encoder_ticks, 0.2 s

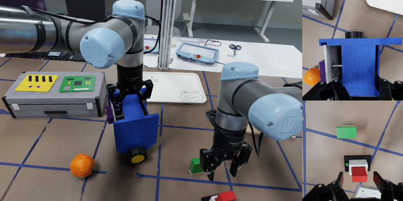R joints 103 -97 127 -106 -92 -3, 276 -179 115, -27 -8 -96, 28 -96 0, 67. L joints -106 -96 -106 -68 91 -34, 453 110 189, -1 1 -100, 33 -94 -1, 61. Camera -30 24 642, 76 3 -65, 7 -100 4
3220,949,3499,840,1005,2009,67,842,959,845,1270,3083,1658,61

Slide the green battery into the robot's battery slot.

3262,1101,3370,806,1013,2046,68,842,959,845,1270,3083,1658,21
